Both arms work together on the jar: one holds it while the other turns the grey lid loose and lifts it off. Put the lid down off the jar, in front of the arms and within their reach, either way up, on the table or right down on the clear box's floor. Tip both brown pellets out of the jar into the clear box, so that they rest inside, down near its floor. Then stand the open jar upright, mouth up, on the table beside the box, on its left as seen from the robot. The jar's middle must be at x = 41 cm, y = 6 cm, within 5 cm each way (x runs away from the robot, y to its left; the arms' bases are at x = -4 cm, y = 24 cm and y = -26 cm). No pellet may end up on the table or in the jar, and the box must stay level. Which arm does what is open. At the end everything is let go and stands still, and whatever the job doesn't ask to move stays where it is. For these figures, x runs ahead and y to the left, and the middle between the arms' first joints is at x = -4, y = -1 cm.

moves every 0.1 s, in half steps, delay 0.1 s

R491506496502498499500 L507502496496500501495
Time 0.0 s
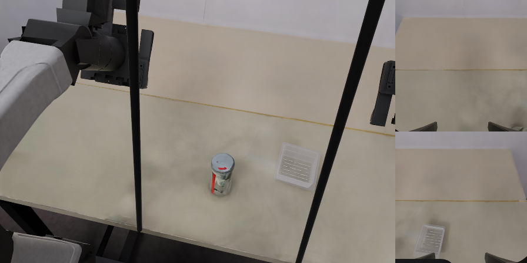C551 R588613352514567573598501480074 L467616380516566573597501477073

R482514494504496499500 L514506492492500502495
R456538483506490500500 L532514481481502505500
R428570469505484503500 L549528475471500508500
R402598460503478505500 L568540470461500510500
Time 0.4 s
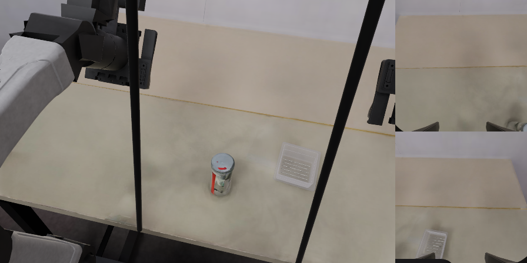C551 R584612352512560579599501484074 L471615377517570569597501475068

R395608455505476505500 L576546466456498514500
R390612451505478503500 L580546465454496514500
R394614449507478502500 L580544466454494514500
R398614450506480500500 L582544464454492514500
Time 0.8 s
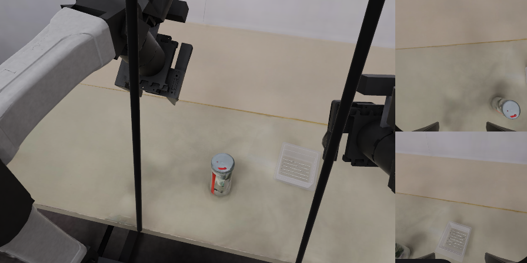C551 R565624347497552586600504502074 L484620369514586549595502470068

R404618449506482500500 L585544463456494514500
R404618449506484498500 L587544461456494514500
R408620448505486497500 L589546460454494512500
R416620450505488497500 L587548461454494512500
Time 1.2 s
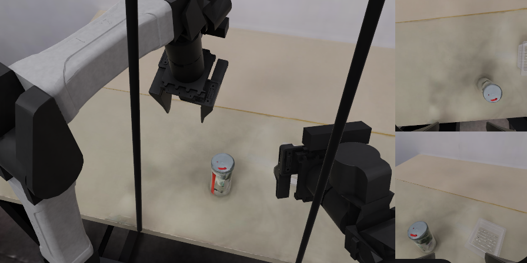C551 R544637341480540589598505520074 L497625362505596526595504468068

R424626454504490493500 L586552459455496510500
R439634464499492490500 L573560462462496506500
R451638472498494486500 L557566466468496504500
R473628484496496486500 L535566474476496504500
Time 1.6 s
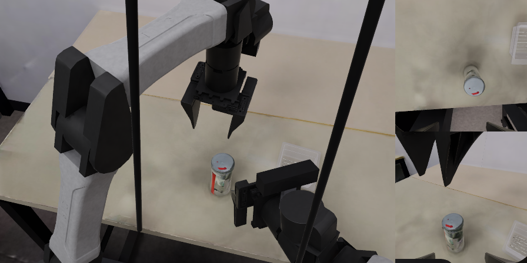C551 R524649338467527590594506533074 L509632357499600507594503467068

R487622489493498483500 L520566480482496503500
R503598489492500484500 L510556485486496504500
R507578486492498484500 L498554478485496506500
R511548487494498487500 L497542480487498506500
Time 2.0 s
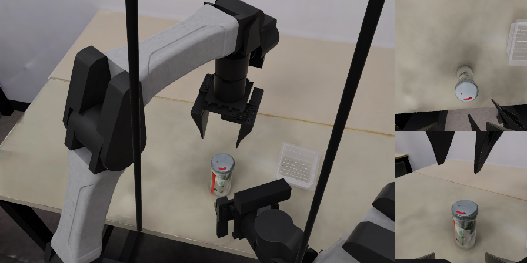C551 R518662339465526590594505535074 L513638357500600504595501468068

R515536486494498487500 L497534480487498506500
R515528486495498489500 L497526482487498506500
R513526486493500489500 L497526482489498505500
R514528484493500487500 L497524482489498505500
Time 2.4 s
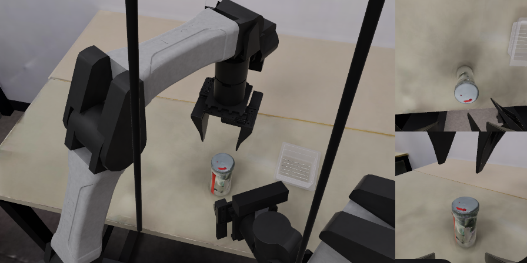C551 R518664339465526590593504535074 L513639357500600503595501468068

R514528484493500489500 L497526482489498505500
R511520487496500493500 L497526482489498505500
R511520487496500493500 L497526482489500505500
R511520487496500491500 L497526482489500505500
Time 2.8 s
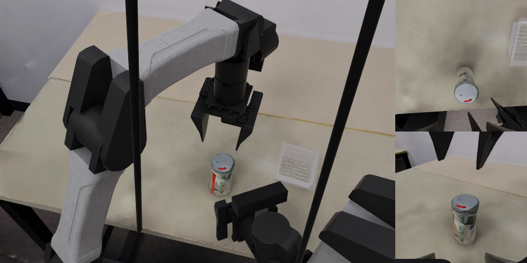C551 R519665339465527590594503535074 L513639357500600503595501469068

R513522486496500491500 L497526482489500505500
R513522486496500491500 L497526482489500505500
R513522486496500491500 L497526482489500505500
R513522486496500491500 L498520486491500504500
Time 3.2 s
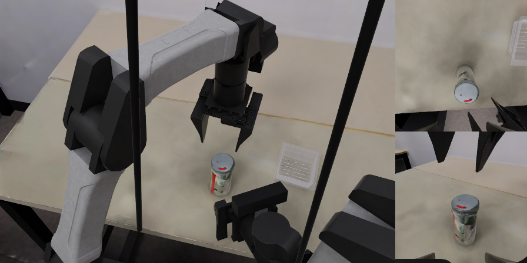C551 R518665339465527590594503535074 L513640356499600502595501468068

R513522486496500491500 L499516490493498504500
R513522486496500491500 L498512494495498503500
R513522486496500491500 L499510496495498503500
R513522488496500491500 L497512497
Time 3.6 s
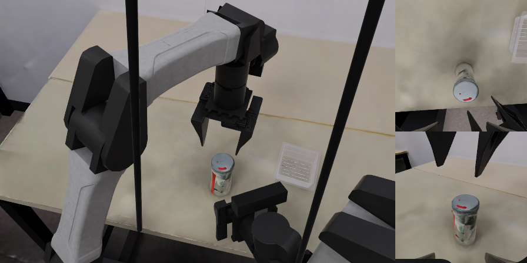C551 R518665339465527590594503535074 L513641355499600500595501468068

R512518491496500493500 L497510497
R509510494 L497508497
R505508495 L497508497
R505508495 L497508497
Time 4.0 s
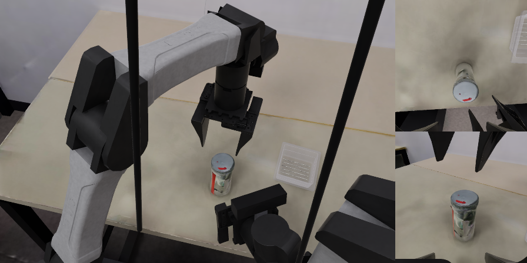C551 R519667338466529590594501535074 L513642355499600499595501469068

R505508495 L497508497
R505508495 L497508497
R505508495 L497508497
R505506497 L497506497
R503504497 L498504499
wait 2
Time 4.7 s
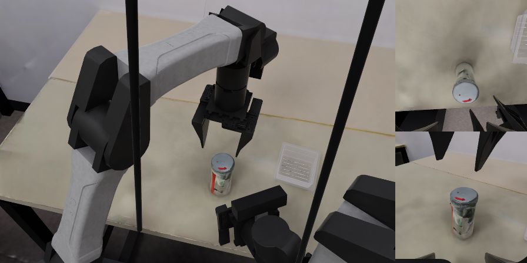C551 R520668337466530589594500535074 L513643355498600498595501469068

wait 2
R497504511 L504506507
R493506520502504501500 L510512514
R486512543505508503500 L518526520
R478512566507514504500 L524532527
R475512579509516504500 L521532525505500495500
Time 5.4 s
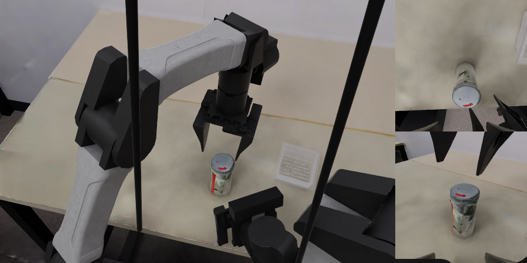C551 R519671339467530590594500534074 L513647355495600495595503469068

R481508577510518506500 L516530521507500494500
R489502561509514504500 L507520511505500497500
R493502552507512504500 L499522502
R496502547507512504500 L499522502
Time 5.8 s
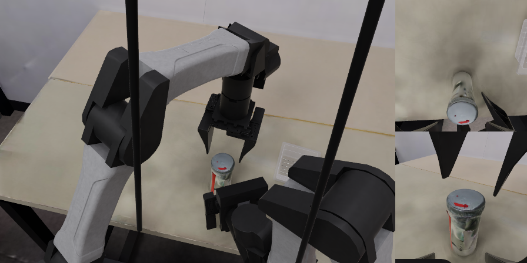C551 R515674348473527592596500528074 L516652357497600497595502469068

R496500547507512502500 L499522504
R497498542507510502500 L499522502
R498496538505510503500 L499520504
R499500535505508503500 L499518502
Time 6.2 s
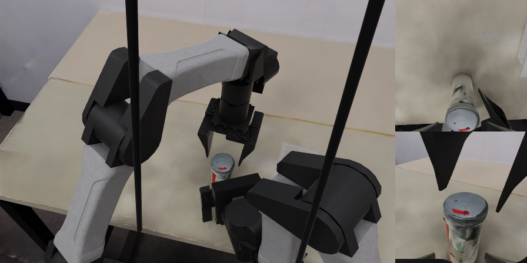C551 R514675353476524594597499525074 L516655358497600497595502469068

R498498533505508503500 L499518502
R498500533505508503500 L499518502
R498498533505508503500 L499520502
R499494529505508503500 L499516502
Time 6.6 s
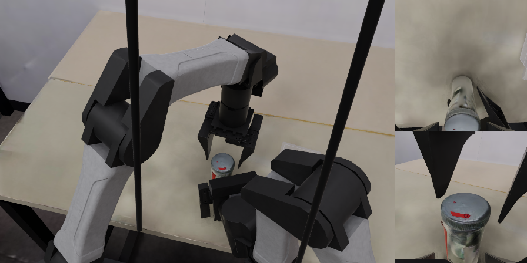C551 R513677355478524595597499522074 L516658357497600498595502469068

R502492522503506503500 L499510502
R501492520503504503500 L499506504
R501492518503504503500 L499504504
R501492518 L499504504
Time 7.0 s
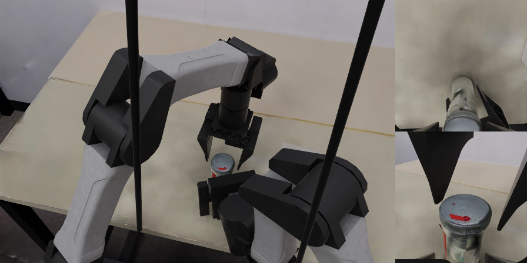C551 R513677356480523595598499521074 L515659357497600497595502469068

R501492518 L499504504
R501492518 L499504504
R499492519 L499504504
R498492517 L499504502
R501492518
R500492516
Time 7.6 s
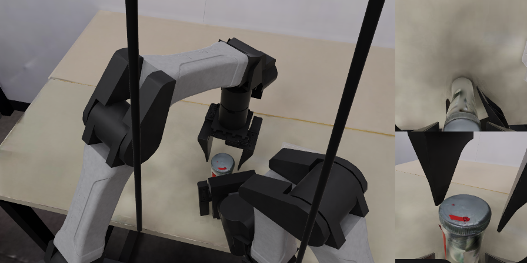C551 R514677356480523595598499521074 L516659357497600498595502469068

R500494516
R500492516
R500492516
R500494516
R500494516
R500494516
R500492516
R500492516
R500494515
R499494513
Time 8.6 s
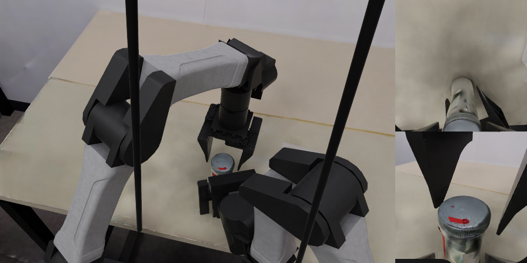C551 R514676357480523595598499521074 L516660357497600498595502469068

R499496513
R501496512
R501496512
R501496512
R500494516
R500492523
R498494517
R497496511
R496496507
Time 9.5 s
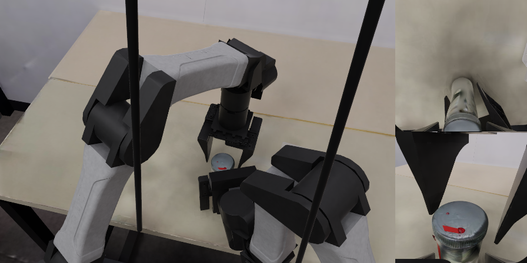C551 R514676359482522596598500519074 L516660357497600498595502469068

R495496505
R495496505
R495496505
R495496505
R495496505
R495496505
R495496505
R497496503
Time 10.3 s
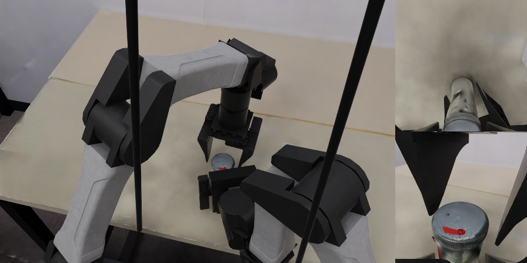C551 R514676360482522596598500519074 L516660357497600498595502469068

R497496503
R498496501
R498496501
R498496501
R498496501
R498496501
R498496501
R498496501
R498496501
R498496501
R498496501
R498496501
R498496501
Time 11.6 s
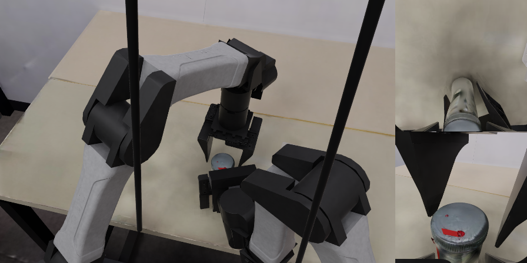C551 R514676360482522596598500519074 L516660357497600498595502469068

hold
R498496501500500500461 L500498500500500500469
R498496501500500500461 L501498502500500500469
R499494502502500501476 L501498502500500500483
R499492502502500501490 L502498499499500498490
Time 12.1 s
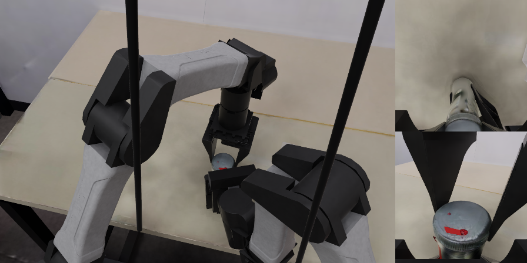C551 R514677360481523596598499519045 L515660358497600498595502469048

R499492502502500501490 L502498499499500498490
R499492502502500501490 L502500499499500498490
R499492502 L502498499499476498490
R501492502 L502498499499450498490
R499492502 L501496498499412498490
R501492502 L504496499499382498490
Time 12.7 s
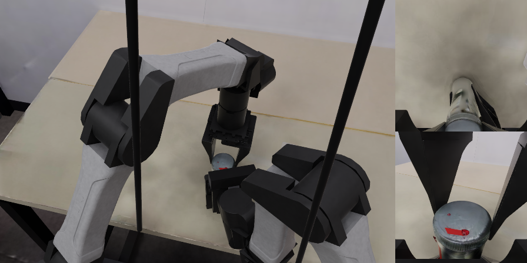C551 R514677360481523595598499520045 L515660358497600498598502479048

R501492502 L504496499499362498490
R501492502 L506494498498354501490
R501492502 L506494500498350501490
R501494502 L506494500498350499490
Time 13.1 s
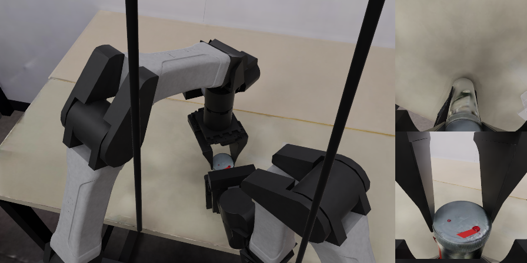C551 R514677360481523595598499520045 L515660358498600498591503541048

R501494502 L507492502499366498490
R501494502 L507492502498382499490
R501494502 L507486504498420499490
R501494502 L505478505499450498490
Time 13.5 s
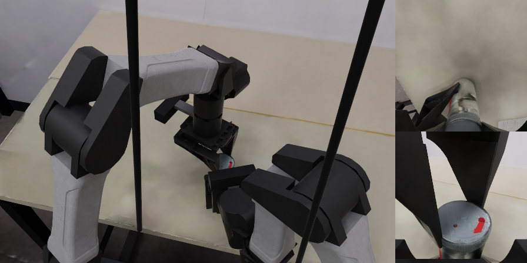C551 R514677360481523595598499520045 L514659358498600497550503587048

R498494501 L503460505501474498490
R498494501 L503442505503486497490
R498492501 L495428512505492495490
R501490502 L484422517507496494490
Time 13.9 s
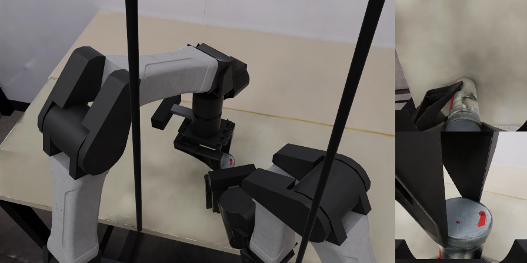C551 R513676360480523595598499521045 L514657358497600495536506593048

R506476500 L455432526508498492490
R512464497501504504490 L428444542510498491490
R536454488494508508490 L404458542507500494490
R558456478486510510490 L390476531503504497490
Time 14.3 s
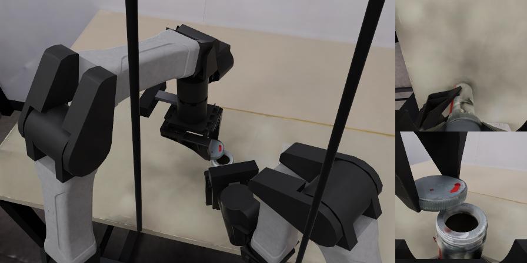C551 R514672360480522595598500520045 L506650363499600497532503595048

R568466474478516520490 L390500523499508498490
R561474473473518530490 L394512520500510500490
R543486476467520538490 L420534517501512498490
R530492480466522542490 L441554511503512497490
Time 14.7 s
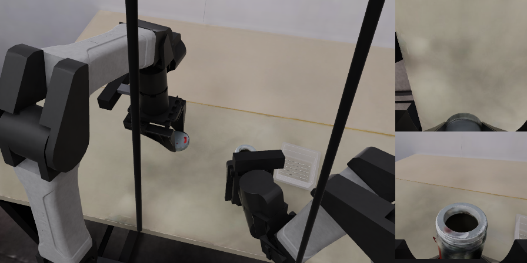C551 R526667357489535593599506510045 L487652368499600496530504595048

R514492484465524547490 L469580500501512498490
R506486492465526548490 L485596491500508500490
R501474502470528551490 L494602487496506501490
R498470507472530551490 L494604485492504502490
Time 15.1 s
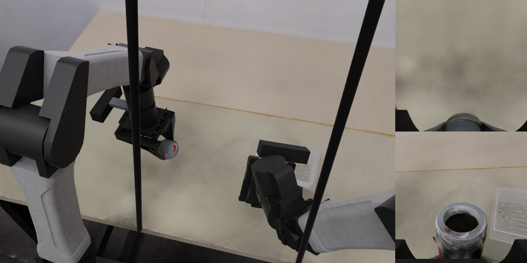C551 R534669352495556583598520492045 L482665370501600501533499594048

R499474504470530549490 L494586485490504503490
R501478502468528550490 L495566489492502502490
R499476502469528547490 L496550493
R497476503471526545490 L497544495
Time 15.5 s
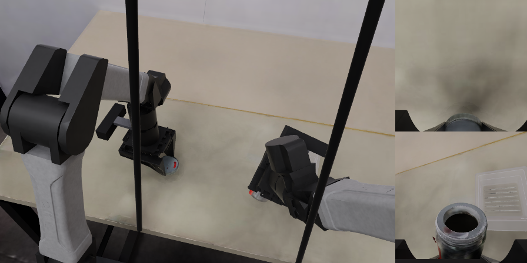C551 R538667351497571570589534470045 L482678369500600499534501594048

R489478507479520539490 L496536493
R487480507487514530490 L496528493
R485486506493508520490 L497518495
R486490504495506514490 L497512497
